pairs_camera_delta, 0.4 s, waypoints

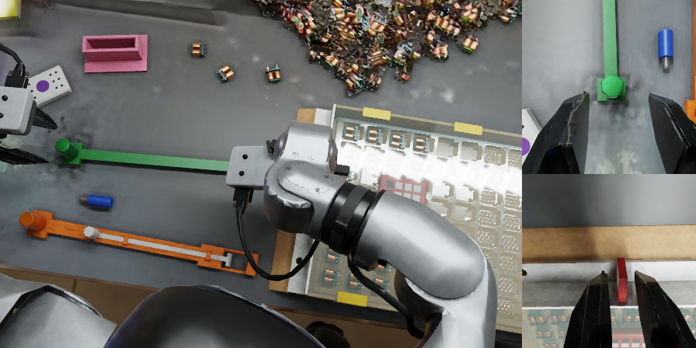R 57 26 698, 8 26 96, 18 -95 24, 19. L -271 -40 685, 58 27 77, -12 96 -25, 41. Camera 724, 0 -23 -97

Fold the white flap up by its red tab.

R: position x=+3 y=+1 z=+5 rotation rx=+0.2 ry=+0.6 rz=+0.0 grip=-19 | L: position x=-5 y=-4 z=-2 rotation rx=+0.7 ry=-0.8 rz=-0.6 grip=+1
